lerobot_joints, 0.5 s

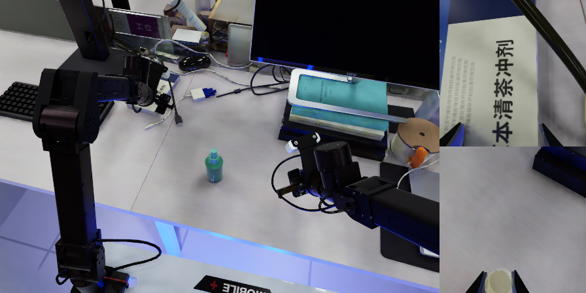R joints 33 79 39 -4 2 0, 309 -101 79, 59 38 -72, 55 -84 0, 20. L joints 5 118 81 -9 -1 18, 537 349 23, 63 6 -77, -16 -97 -20, 56. Camera -121 0 725, 59 12 -80, 20 -98 0
{"right_j1.pos": 33.4, "right_j2.pos": 78.6, "right_j3.pos": 39.3, "right_j4.pos": -4.0, "right_j5.pos": 1.6, "right_j6.pos": -0.4, "right_grip.pos": 22, "left_j1.pos": 4.8, "left_j2.pos": 118.5, "left_j3.pos": 80.7, "left_j4.pos": -8.6, "left_j5.pos": -0.6, "left_j6.pos": 18.2, "left_grip.pos": 64}

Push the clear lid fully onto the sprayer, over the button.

{"right_j1.pos": 33.4, "right_j2.pos": 78.4, "right_j3.pos": 39.6, "right_j4.pos": -4.5, "right_j5.pos": 2.1, "right_j6.pos": -0.1, "right_grip.pos": 0, "left_j1.pos": 4.7, "left_j2.pos": 120.0, "left_j3.pos": 80.4, "left_j4.pos": -9.3, "left_j5.pos": 1.5, "left_j6.pos": 17.8, "left_grip.pos": 64}
